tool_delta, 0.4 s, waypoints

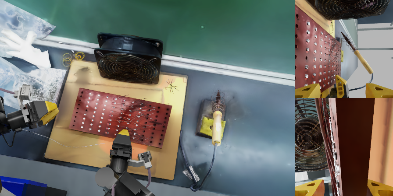R -73 1052 229, 16 16 97, -5 99 -15, 33. L -293 976 296, 91 15 38, 16 -99 0, 39. Camera 1102, 0 95 32, 100 0 0

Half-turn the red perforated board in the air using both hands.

R503502463498499498501 L500500500500500500501
